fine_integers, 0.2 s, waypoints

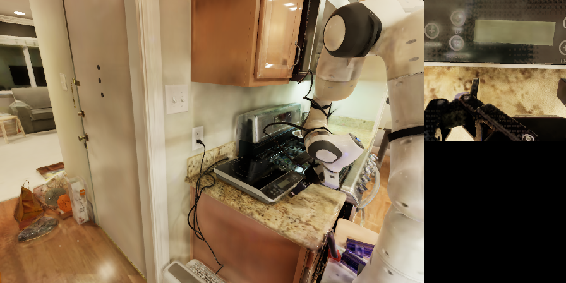R 312 -345 25, 50 -8 -86, -16 -99 0, 88. Camera 134 526 533, 56 -76 -33, -80 -60 3
31219,-34474,2541,29821,-2333,8072,8751

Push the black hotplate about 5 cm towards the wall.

30909,-35028,1355,29845,-2449,7957,8800
